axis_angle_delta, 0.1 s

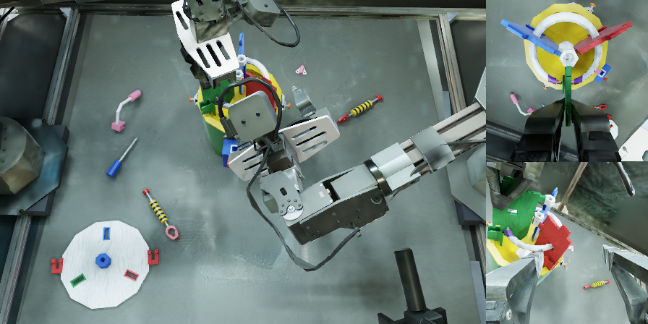R 9 -30 253, 95 11 -30, 25 -85 46, 63. L 70 80 223, 0 -2 -100, -89 -46 2, 4. Camera -374 3 836, 44 2 -90, 3 -100 -1

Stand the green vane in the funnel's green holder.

right gripper: 6.3
left position: -0.1 0.3 -1.0; rotation: 0.87 0.23 -0.45 0.9; gripper: 0.0
